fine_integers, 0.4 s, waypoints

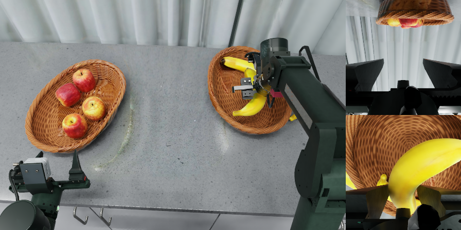R 507 -261 98, 46 -8 -88, -3 99 -10, 44. L 265 261 152, 99 5 -11, -6 100 -3, 79. Camera 3 -11 737, 55 1 -84, 1 -100 0
50667,-26119,9799,-785,26575,-1283,4426,26468,26084,15198,-704,16779,168,7946

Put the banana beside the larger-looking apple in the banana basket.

51862,-28026,5021,1144,26161,-1875,0,26472,26076,15198,-711,16784,161,8142
